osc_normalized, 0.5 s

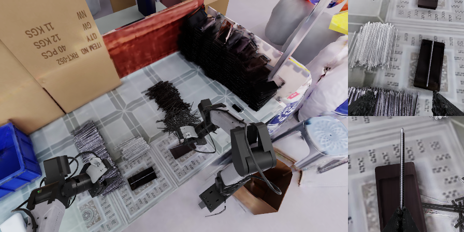R 248 -249 63, 17 62 -77, 97 -25 1, 3. L 290 81 152, 8 -71 -70, -100 -9 -2, 55. Camera 9 -16 861, 42 -30 -86, -57 -82 0

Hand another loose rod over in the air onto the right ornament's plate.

[-0.022, -0.108, -0.094, -0.004, -0.003, 0.001, 1.00, -0.008, 0.267, 0.088, 0.081, 0.005, 0.195, -0.33]
